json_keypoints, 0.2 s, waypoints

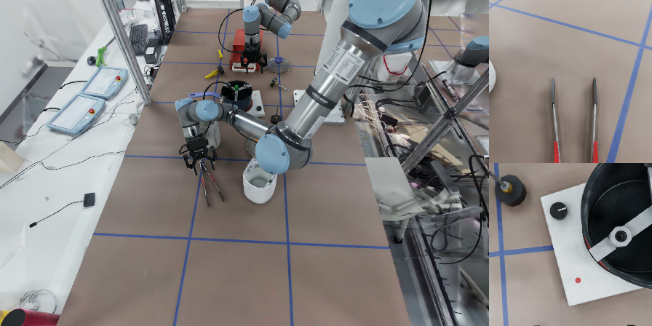R 362 -100 151, -10 12 -99, 99 -9 -11, 79. L 574 508 65, -25 55 -80, 91 41 0, 75. Camera 369 1119 1017, 3 -57 -82, -100 -4 0
{"right": {"points": [373.4, -114.8, 269.9, 312.7, -95.7, 156.7, 411.1, -105.1, 146.0]}, "left": {"points": [603.7, 442.5, 160.5, 617.3, 527.7, 64.6, 530.9, 489.1, 64.8]}}

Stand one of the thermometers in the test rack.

{"right": {"points": [338.9, -162.4, 249.8, 275.3, -165.7, 136.5, 366.7, -126.9, 127.9]}, "left": {"points": [603.9, 442.5, 160.7, 617.6, 527.8, 64.8, 531.0, 489.1, 64.9]}}
